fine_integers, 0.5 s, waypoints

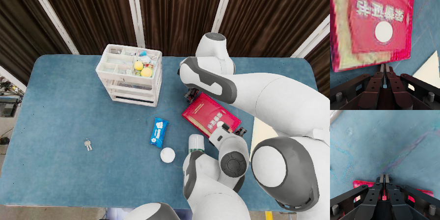R 634 -84 22, -28 13 -95, 76 -58 -30, 1. L 478 -279 21, 48 -28 -83, 66 -50 56, 1. Camera 237 -5 864, 37 3 -93, 9 -100 0
63379,-8445,2206,-25736,-12937,2808,140,47792,-27876,2145,23207,11875,4297,135

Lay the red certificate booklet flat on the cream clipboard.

62211,-9828,2301,-25832,-12913,2888,99,48349,-27126,2417,23172,11933,4365,0
